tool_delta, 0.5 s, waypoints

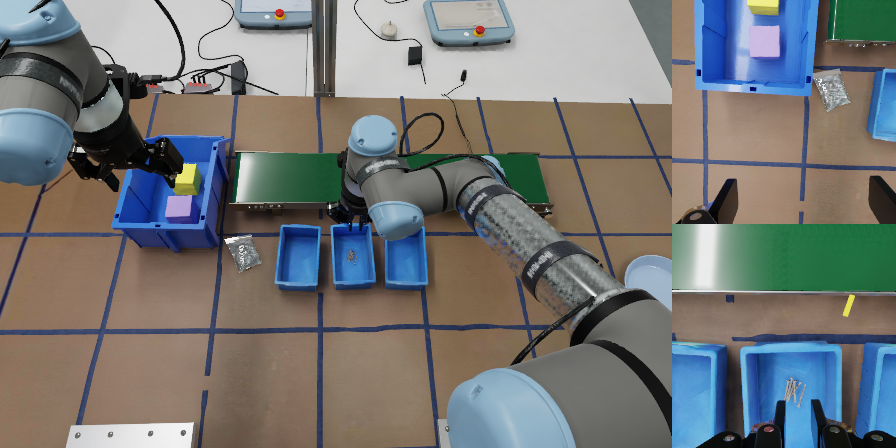R 64 866 444, 0 100 0, 100 0 3, 20. L -298 609 381, 1 100 1, 100 -1 7, 88. Camera 915, 2 89 46, 100 -2 0

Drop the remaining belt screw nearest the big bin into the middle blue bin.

R622512508500499521500
